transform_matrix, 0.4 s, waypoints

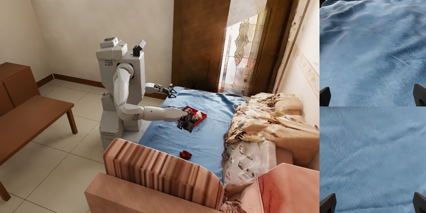R 580 -406 126, 14 30 -94, 90 -43 0, 85. L 445 244 73, 94 0 -34, -1 -100 -2, 89. Base. Camera 545 -1788 1302, -11 82 -56, 99 14 0
right matrix: 0.406 0.902 0.144 0.580 0.849 -0.431 0.305 -0.406 0.337 -0.001 -0.941 0.126; gripper: 0.085
left matrix: 0.336 -0.009 0.942 0.445 -0.026 -1.000 0.000 0.244 0.942 -0.024 -0.336 0.073; gripper: 0.089
base: 0.000 0.000 0.000

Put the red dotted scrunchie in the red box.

right matrix: 0.611 0.762 0.212 0.576 0.720 -0.647 0.250 -0.525 0.328 -0.001 -0.945 0.126; gripper: 0.086
left matrix: 0.336 -0.008 0.942 0.445 -0.026 -1.000 0.000 0.244 0.942 -0.024 -0.336 0.073
